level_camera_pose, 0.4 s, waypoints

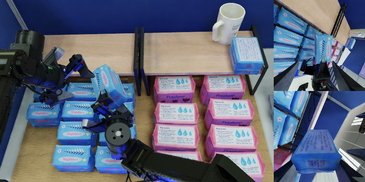R -117 652 416, -21 2 98, -42 -90 -7, 72. L -190 590 411, 50 81 31, 75 -59 32, 88. Camera 859, -5 83 55, 100 6 0
R471663354479502598458410493072 L453648353550581531575441532088

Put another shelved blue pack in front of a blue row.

R467664352479502598442419489032 L452647353550581531575441531088
